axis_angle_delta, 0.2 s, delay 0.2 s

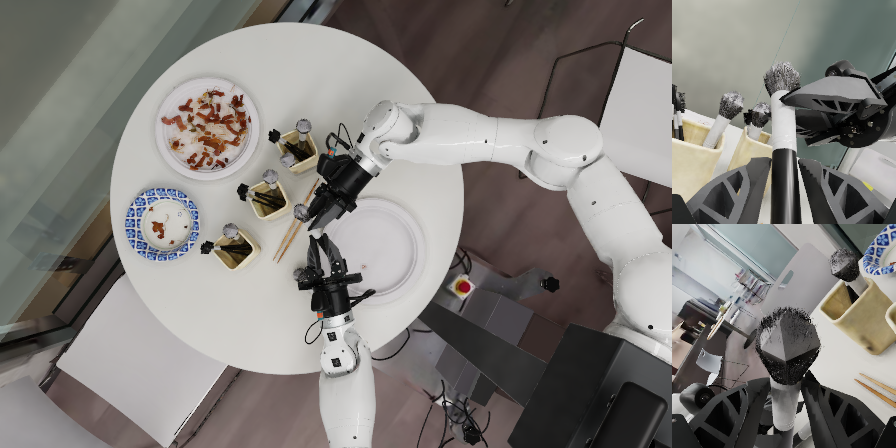R 534 -49 190, 21 94 -25, 55 -33 -77, 18. L 500 -32 159, 68 -73 8, -69 -60 41, 17. Camera 457 -30 1112, 3 -5 -100, -87 -49 0

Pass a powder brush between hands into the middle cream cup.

right position: -0.1 0.1 0.0; gripper: 0.0
left position: 0.1 0.1 0.0; rotation: 0.11 0.10 0.99 0.5; gripper: 4.2
